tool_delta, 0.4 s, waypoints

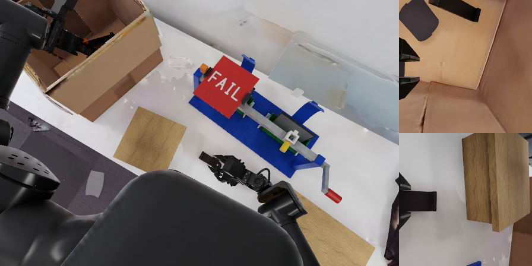R 54 945 80, -68 62 39, 50 0 87, 28. L -352 783 431, 42 90 10, 78 -30 -55, 20. Camera 966, 0 98 20, 100 0 0

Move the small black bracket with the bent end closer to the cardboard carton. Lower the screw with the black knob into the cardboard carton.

R500500500500500500472 L490486547505495495480
